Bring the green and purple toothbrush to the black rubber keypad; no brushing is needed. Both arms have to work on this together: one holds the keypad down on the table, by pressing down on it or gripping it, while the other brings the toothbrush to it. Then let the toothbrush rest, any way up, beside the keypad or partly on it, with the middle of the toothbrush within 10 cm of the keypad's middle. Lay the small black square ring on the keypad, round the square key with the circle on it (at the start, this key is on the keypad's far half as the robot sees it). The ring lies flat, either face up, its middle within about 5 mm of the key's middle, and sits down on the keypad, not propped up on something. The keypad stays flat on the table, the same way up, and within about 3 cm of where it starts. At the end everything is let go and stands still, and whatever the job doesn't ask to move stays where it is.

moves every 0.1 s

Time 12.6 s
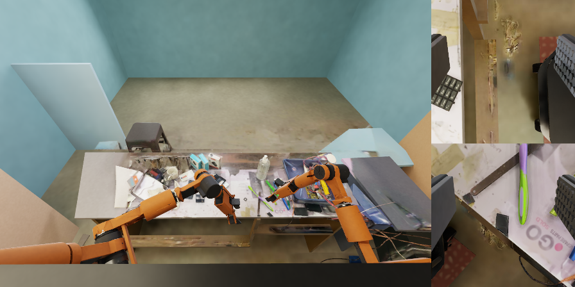C545 R568702366476593527576501564056e610645272 L529707344546589498498499400061e430631297 E500545

B519506500
B518506500
B518506500
B518506500
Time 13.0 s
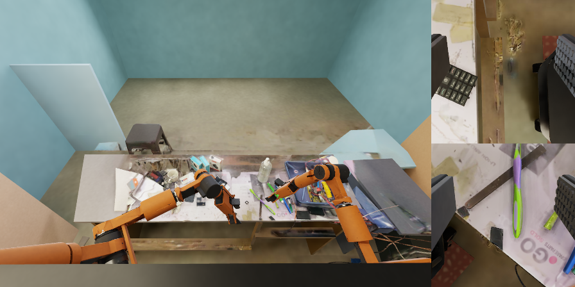C545 R568702366476593527576501564056e610645272 L529707344546589498498499400061e430631297 E500545

B519506500
B519507500
B519507500
B519507500
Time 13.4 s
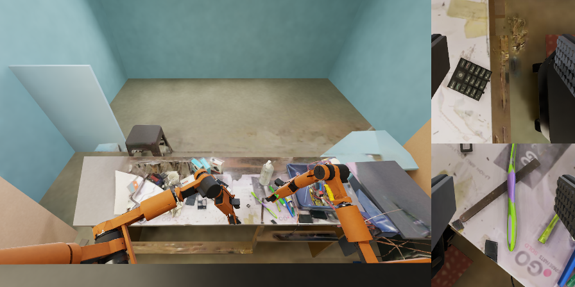C545 R568702366476593527576501564056e610645272 L529707344546589498498499400061e430631297 E500545

B519506500
B519506500
B519506500
B519506500
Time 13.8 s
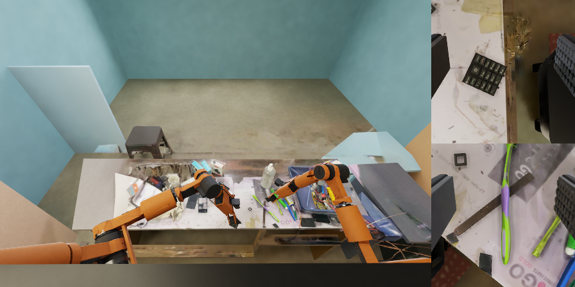C545 R568702366476593527576501564056e610645272 L529707344546589498498499400061e430631297 E500545

B519506500
B514505500
B509504500
B504502500
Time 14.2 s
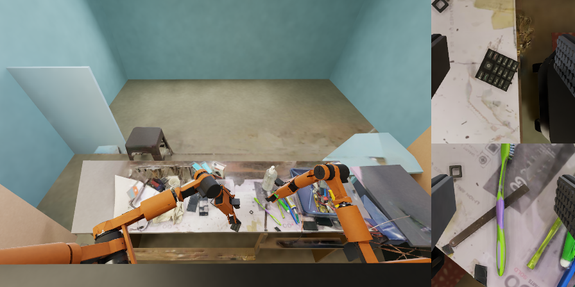C545 R568702366476593527576501564056e610645272 L529707344546589498498499400061e430631297 E500545

hold
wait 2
R500502499 L500502501
R501504499499500499500 L500505501500500499500
R501509499498499498500 L500511502501500498487
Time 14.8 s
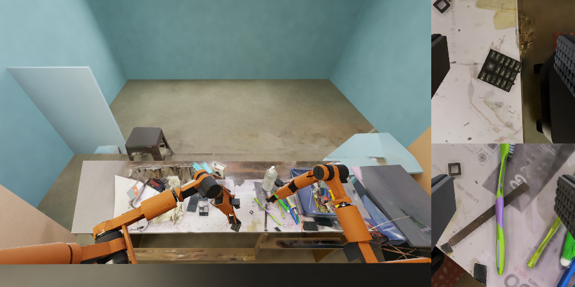C545 R568704366477594526576501565056e609644272 L529708344547588498497500400060e431631297 E500545

R501513499497499497500 L500516504501500498487
R501519497496500496492 L500520504500500499477
R501523497495500495492 L500522505499500498487
R501525497494500495490 L500522505500500498479
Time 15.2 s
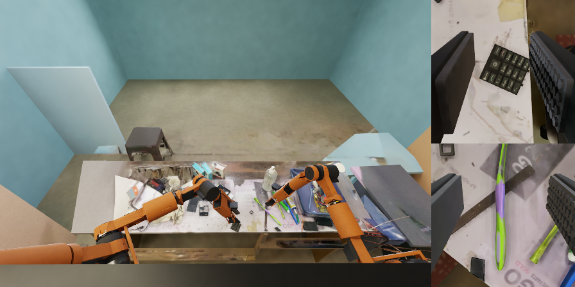C545 R569713364483597519576501565047e607644275 L528718346549587498497500400031e432631296 E500545

R501525497494500495500 L500522505500500498488
R501523497494499495494 L501520504500500498482
R501521498495499496500 L501518505500499498490
R501519498496500496495 L500515503500500499490
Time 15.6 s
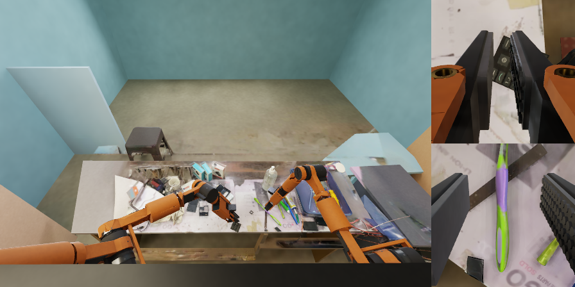C545 R569723363490599511576501565041e603642280 L528727348551586498497500400009e435629297 E500545

R501517498496500496500 L501512503500500499500
R500514498497500497500 L500510502500500499492
R500512499497500498500 L501507502499499499495
R500510499498499498500 L500511501e507491508
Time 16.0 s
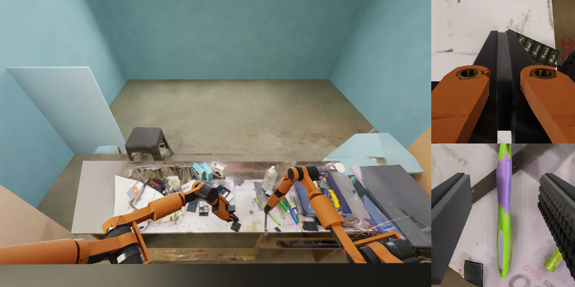C545 R570729362494600506576501565039e599641284 L528731349552585498498499400000e438627298 E500545

R500507500499500498500 L500514500e510488508
R500505499 L499512500
R500503500499500499500 L500508500
L501503501
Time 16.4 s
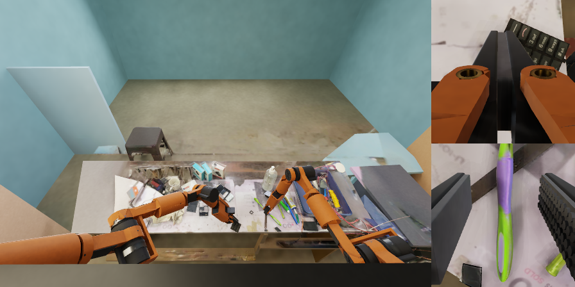C545 R570731361496600504575500566039e598640285 L528735349552585498498499400000e442623301 E500545

hold
hold
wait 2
R500501500499500500494
R500503500499500500494 L500501500
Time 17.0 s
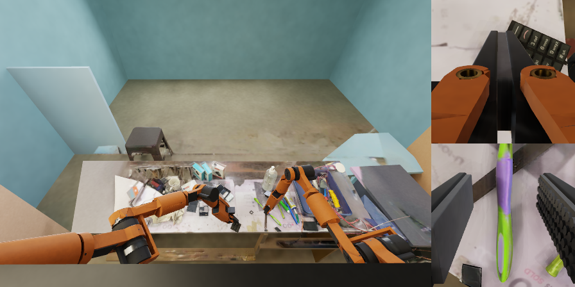C545 R570732361496600504576501565035e598640286 L529735349552585498498499400000e443622301 E500545

R500504500
R500504500499500499500
R500503500 L500501500
R500503500
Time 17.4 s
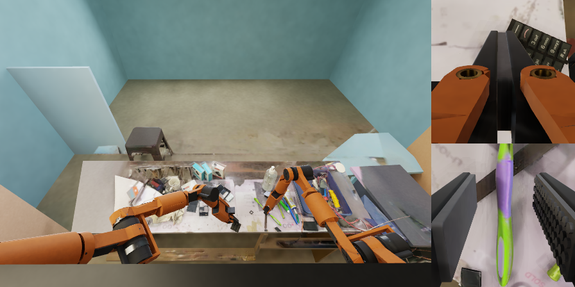C545 R570733361497600503576501565033e597639287 L529736349552585498498499400000e444621301 E500545

R501504500499499499500 L500501500
R500504500
R499503500499500500500 L500501500
R500503500
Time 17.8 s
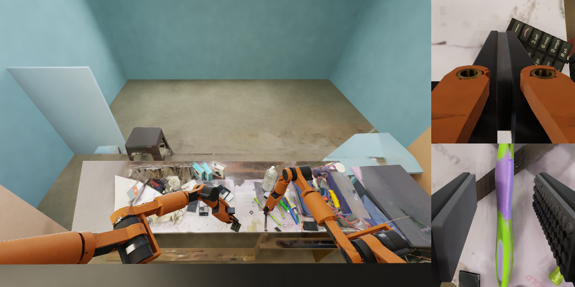C545 R570735361497600502575501566033e596639288 L529736349552585498498499400000e444621301 E500545

R500503501499500499494 L500501500
R500504500499500499494 L500502500
R499503500
R500500500 L500500500
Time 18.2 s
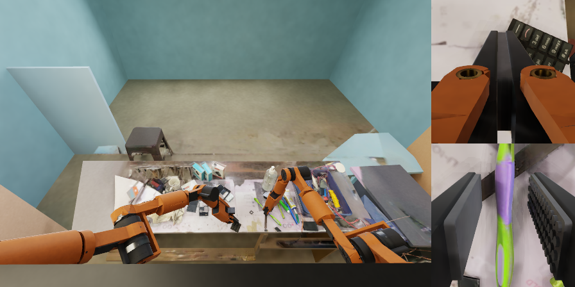C545 R570736361498600501575501566027e595638289 L529736349552585498498499400000e445620302 E500545

R500500500
hold
hold
L500501500
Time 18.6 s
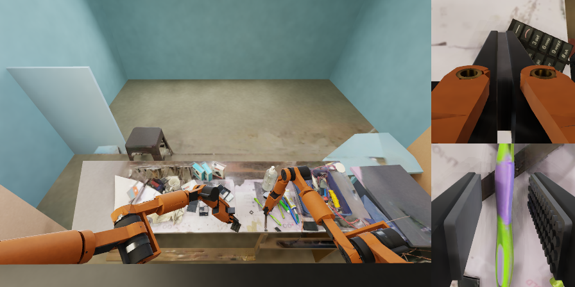C545 R570736361498600501575501566027e595638289 L529736349553585498498499400000e445620302 E500545

L500502500
hold
hold
hold
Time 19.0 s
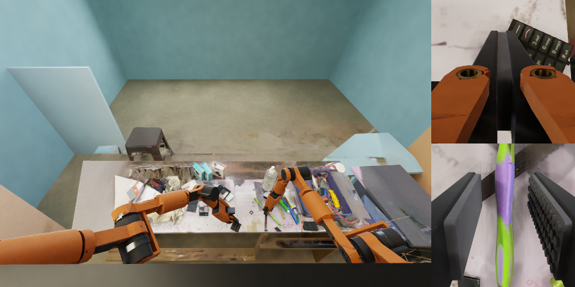C545 R570736361498600501575501566027e595638289 L529736349553585498498499400000e445619303 E500545

hold
R500502500500500500495
R500504500500500500495
R500504500
R500503500
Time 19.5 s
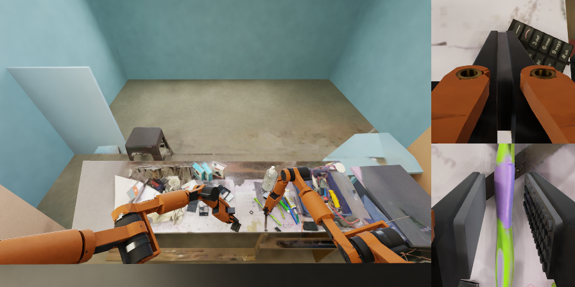C545 R570737361498600501576501565023e595638289 L529736349553585498498499400000e445619303 E500545

R500503500
R500504500
R499504500
R500500500
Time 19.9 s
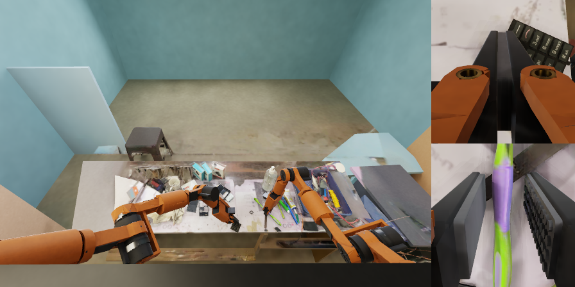C545 R570738362498600500575501566023e594637290 L529736349553585498498499400000e445619303 E500545

R500500500
R500501499
R500499499
R500498499
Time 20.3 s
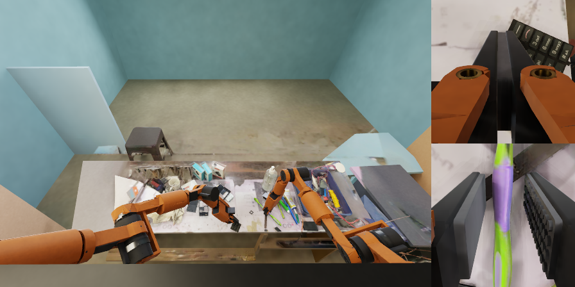C545 R570738362498600501575501566023e595638289 L529736349553585499498499400000e445619303 E500545

hold
R500499500
R500498500
R500499500500500500495
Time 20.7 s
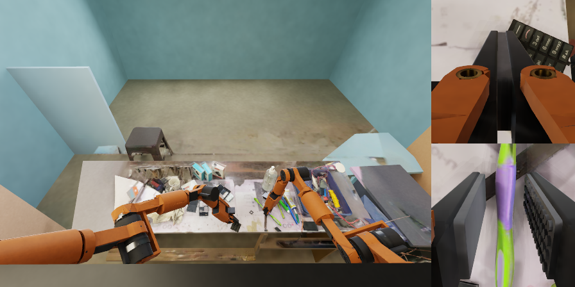C545 R569737361498600501575501566022e595638289 L529736349553585499498499400000e445619303 E500545

R500500499500500500495
R500500500500500500493
R500500500500500500493
R500500500500500500493
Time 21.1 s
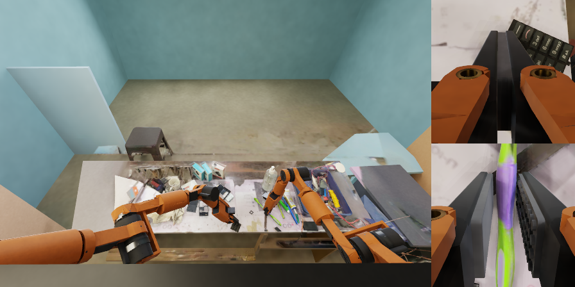C545 R570737361498600501575501566012e595638289 L529736349553585499498499400000e445619303 E500545

R500500499499500500495
R500500500500500500495
R500500501500500500495
R500500499500500500495
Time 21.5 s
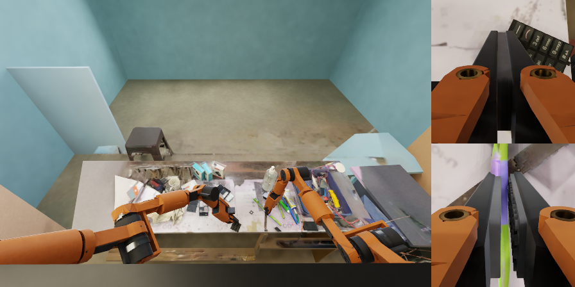C545 R569737361498600501575501566004e595638289 L529736349553585499498499400000e445619303 E500545

hold
Le501496503
Le502496504
R500500500500500500507
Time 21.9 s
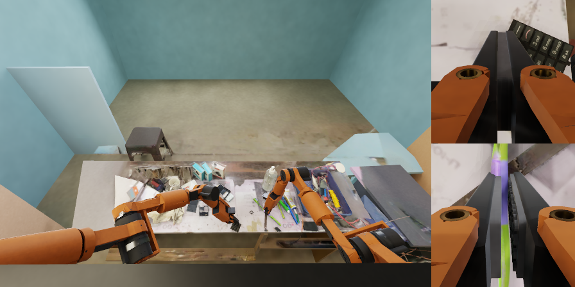C545 R569737361498600501575501566004e595638289 L529736349553585499498499400000e445618303 E500545

hold
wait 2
R500494500
R500488500
R498483498500498500500
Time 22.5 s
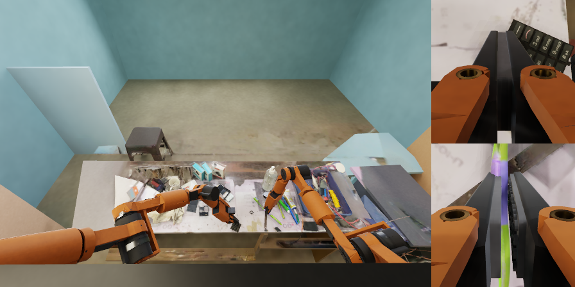C545 R569733361498600501574501567004e595638288 L529736349553585499498499400000e445618303 E500545

R495479495500497500500
R493485494500488500500
R493493493499479500500
R490497491499476500500
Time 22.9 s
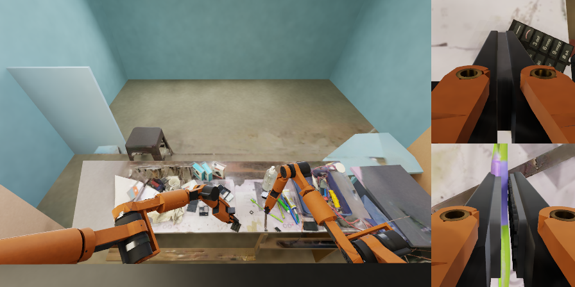C545 R566728358498600500557501582004e597639287 L529736349553585499498499400000e445618303 E500545

R488499490500474500500
R487500489500473500500
R487501488500473500500
R487501488500473500500
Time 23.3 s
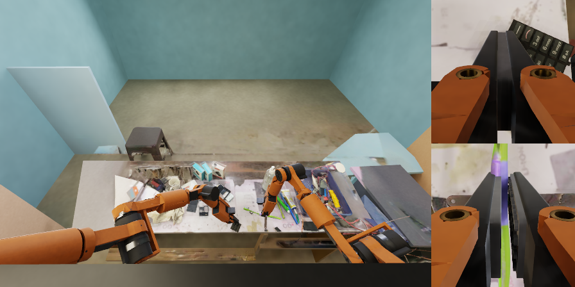C545 R560728354498600500519501598004e597640286 L529736349553585499498499400000e445618303 E500545

R487501488500473500500
R488501490500474500500
R489502491500476500500
R491502493500480500500
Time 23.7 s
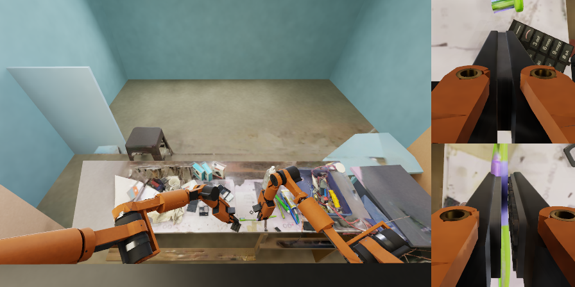C545 R555728349498600499480501598004e598641285 L529736349553585499498499400000e445618303 E500545

R493503495500483500500
R491508495500491500500
R488513494
R490511495
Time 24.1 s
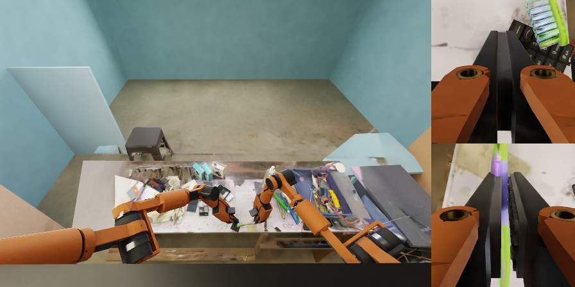C545 R551732347498600499468500595004e596641284 L529736349553585499498499400000e445618303 E500545

R495507498
R498503499
hold
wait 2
R495502498
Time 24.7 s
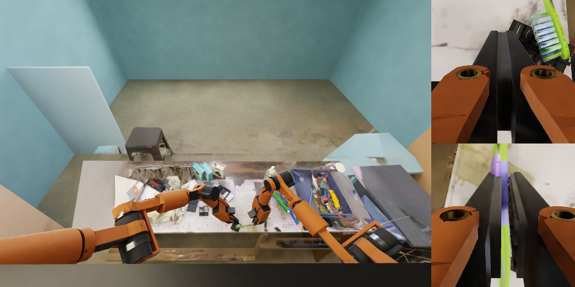C545 R550733346498600499468501595004e595641284 L529736349553585499498499400000e445618303 E500545

R489503496500499500500 L500501500
R489504496
R491505497
R494505498
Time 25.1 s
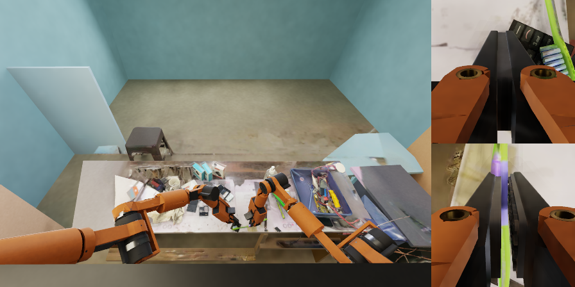C545 R546735345498600499467501595004e592641284 L529736349553585499498500400000e445618303 E500545

R496505499
R498503499500500500530
R499501499500500500530
R500500500500500500522
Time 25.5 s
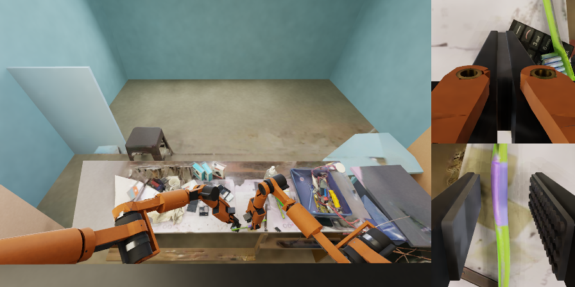C545 R545736345498600499467501595030e591641284 L529736349553585499498500400000e445618303 E500545

R500500500500500500505
hold
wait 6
R500493500 L499497500
R500486500 L498493500
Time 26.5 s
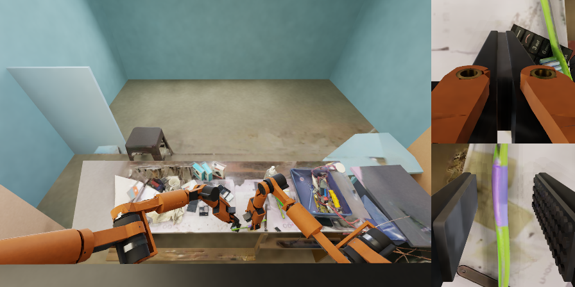C545 R545735344498600499467500594032e592641284 L529735349553585499498499400000e442620303 E500545

R500477502 L495485499
R501471504 L491479499
R502481507500506500500 L484474498500501500514e462524487
R502492508500513500500 L474474497500500501507e462525482
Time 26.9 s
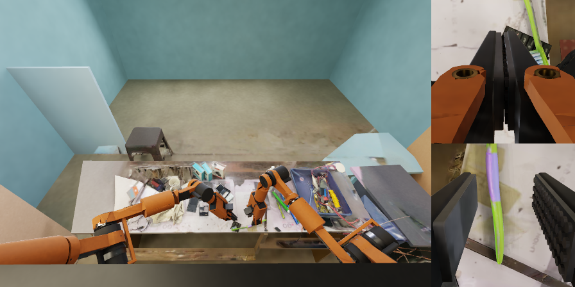C545 R545726347498600499474500596032e592640285 L524725349553585498498499400004e427628300 E500545

R502498510500521500500 L470476494501500500513
R502501513500527500500 L464480491500501500507
R502503515500528500500 L462484492500500500515
R502505517500528500500 L461487493500500500511e469515479
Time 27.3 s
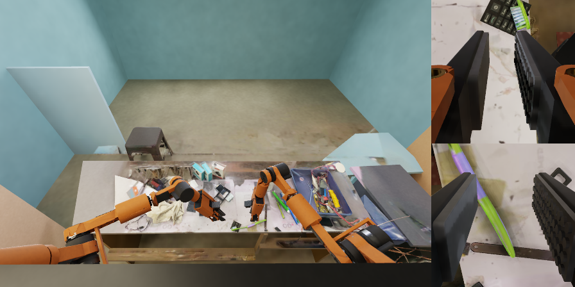C545 R547727352499600499515501599032e588639287 L509716346553585499498500400018e409634296 E500545

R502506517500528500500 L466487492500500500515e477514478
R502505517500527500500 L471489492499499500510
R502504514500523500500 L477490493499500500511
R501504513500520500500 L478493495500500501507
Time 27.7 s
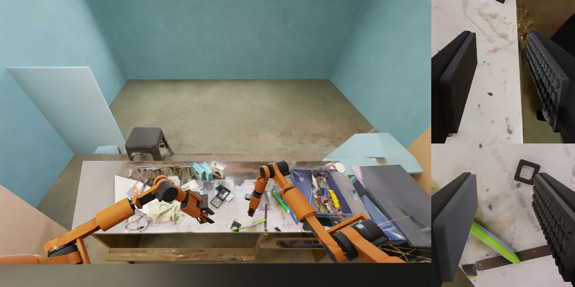C545 R548729359499600499552501586032e584636291 L498711343553585499498500400032e399638290 E500545

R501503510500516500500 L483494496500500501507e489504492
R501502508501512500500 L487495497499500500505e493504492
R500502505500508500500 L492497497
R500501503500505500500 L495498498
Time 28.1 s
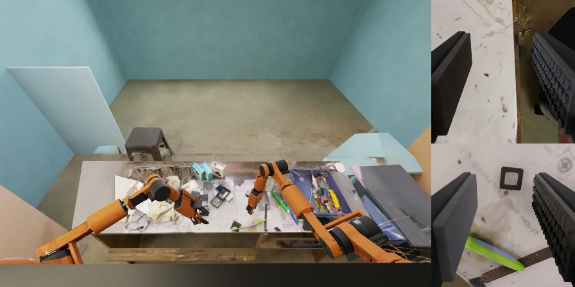C545 R548730362499600500565501576032e582634293 L492709342553585498498499400037e396639287 E500545

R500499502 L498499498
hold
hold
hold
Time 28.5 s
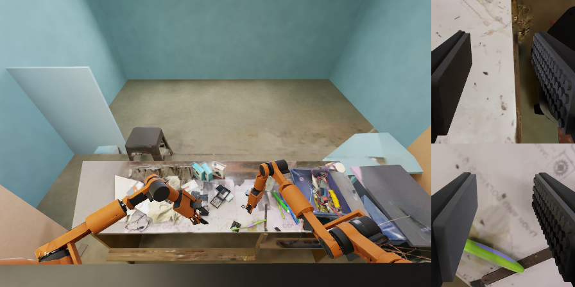C545 R548730362499600500566501575032e582634293 L492709342553585498498499400037e395639287 E500545

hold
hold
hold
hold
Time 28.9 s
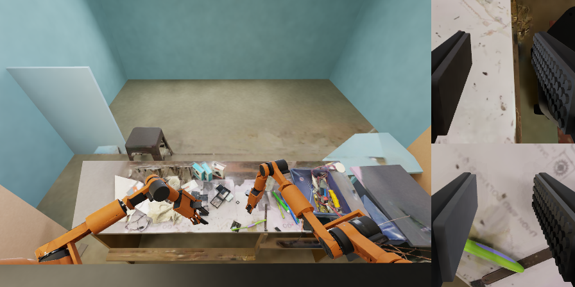C545 R548730362499600500566501575032e582634293 L492709342553585498498499400037e395639287 E500545

hold
B504505500
B507508500
B511512500
B513514500
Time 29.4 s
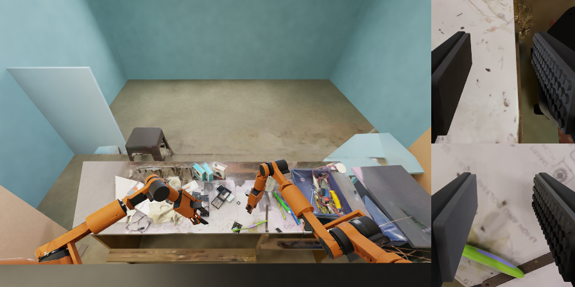C545 R548730362499600500566501575032e582634293 L492709342553585498498499400037e395639287 E500545

B513515500
B513515500
B513515500
B513515500
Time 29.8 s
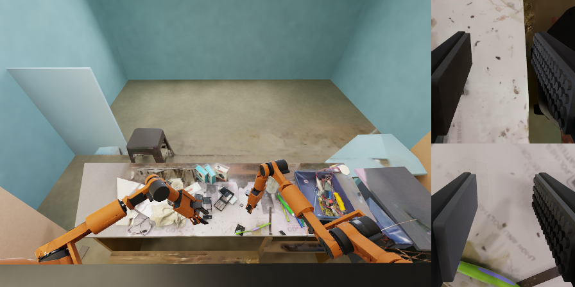C545 R548730362499600500566501575032e582634293 L492709342553585498498499400037e395639287 E500545

B513515500
B513515500
B513515500
B513515500
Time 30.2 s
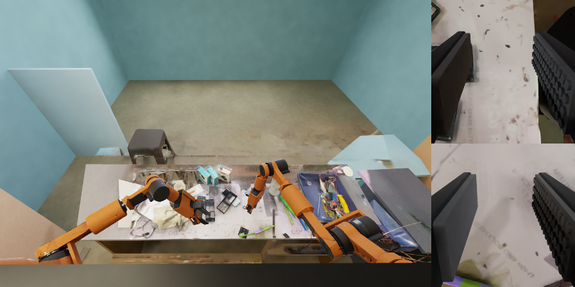C545 R548730362499600500566501575032e582634293 L492709342553585498498499400037e395639287 E500545

B513515500
B513515500
B513515500
B513515500
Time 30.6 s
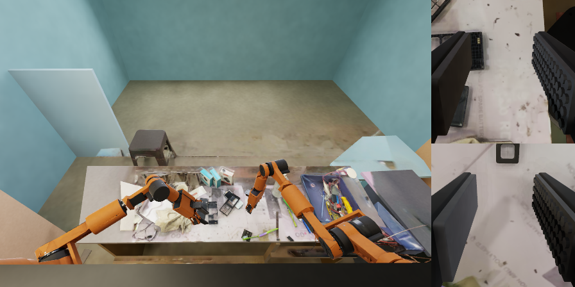C545 R548730362499600500566501575032e582634293 L492709342553585498498499400037e395639287 E500545

B513515500
B513515500
B510512500
B506508500
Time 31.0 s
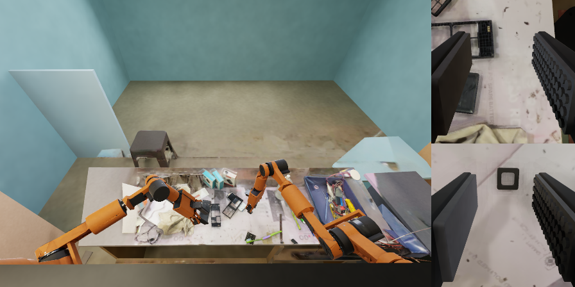C545 R548730362499600500566501575032e582634293 L492709342553585498498499400037e396639287 E500545

B503504500
hold
hold
R500502500
R500504500
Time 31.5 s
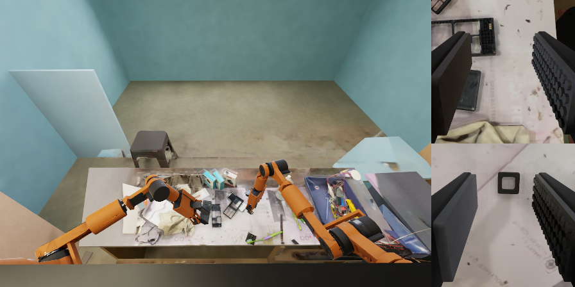C545 R548730362499600500566501575032e582634293 L492709342553585498498499400037e395639287 E500545

R500504500
R501504500
R501504500
R500504500500501500500
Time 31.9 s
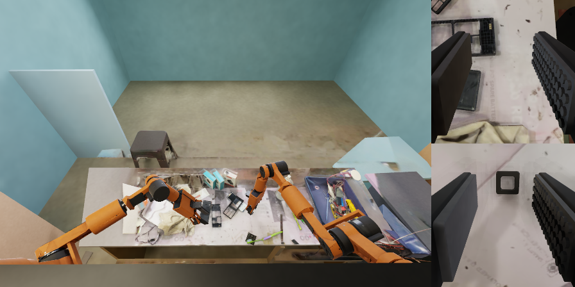C545 R549732362499600500567501574032e582634293 L492709342553585498498499400037e395639287 E500545

R500504500
R501504500
R501504501
R500504500
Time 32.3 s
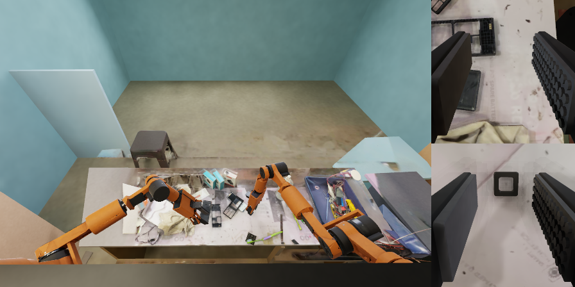C545 R549734362499600500567501574032e582634293 L492709342553585498498499400037e395639287 E500545

R500503500500501500500
R501504500
R501502500
R500502500499500500495
